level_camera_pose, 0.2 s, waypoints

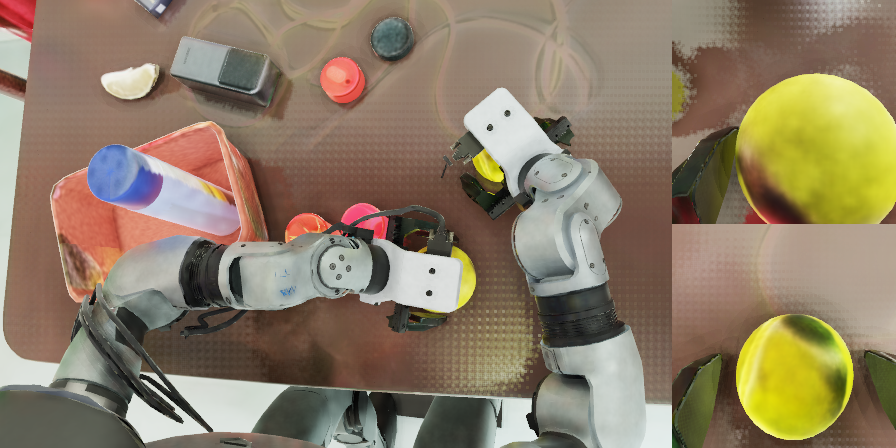R -3 674 181, -36 80 47, 81 2 59, 82. L -68 668 42, 57 82 -5, -20 8 -98, 81. Camera 695, -27 95 16, 96 27 0
R499668295464580547581502559082 L483667261557582495480508402081

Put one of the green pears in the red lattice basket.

R499668295463580547580502559082 L483667260558581495480509402082
